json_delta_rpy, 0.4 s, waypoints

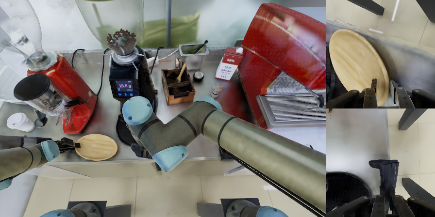R 278 59 146, 0 0 -100, -100 8 0, 9. L 318 441 22, 21 -58 -79, -27 74 -61, 25. Camera 85 -5 784, 51 0 -86, -1 -100 -1

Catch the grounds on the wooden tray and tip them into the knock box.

{"right": {"position": {"x": 12.2, "y": -131.1, "z": 1.5}, "rotation": {"roll": 0.0, "pitch": -0.1, "yaw": 2.9}, "grip": 0.00}, "left": {"position": {"x": -0.3, "y": -1.5, "z": 1.2}, "rotation": {"roll": -0.4, "pitch": 0.3, "yaw": 0.1}, "grip": 0.00}}
